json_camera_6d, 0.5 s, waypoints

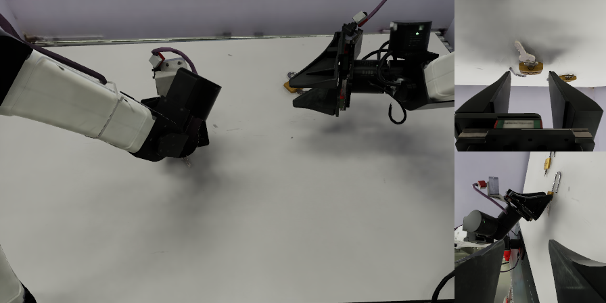R 127 -107 620, -95 -8 29, 23 44 87, 58. L -99 -35 696, -18 -26 95, -97 19 -13, 53. Camera 535, -2 -65 -76
{"right": {"position": [0.127, -0.107, 0.620], "rotation": [0.196, -0.894, 0.402, 0.233, 0.441, 0.867], "gripper": 0.058}, "left": {"position": [-0.099, -0.035, 0.696], "rotation": [0.147, 0.947, 0.287, -0.973, 0.191, -0.131], "gripper": 0.053}}

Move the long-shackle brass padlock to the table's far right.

{"right": {"position": [0.127, -0.108, 0.620], "rotation": [0.198, -0.894, 0.403, 0.242, 0.443, 0.864], "gripper": 0.058}, "left": {"position": [-0.102, -0.024, 0.705], "rotation": [0.155, 0.943, 0.294, -0.971, 0.201, -0.132], "gripper": 0.052}}
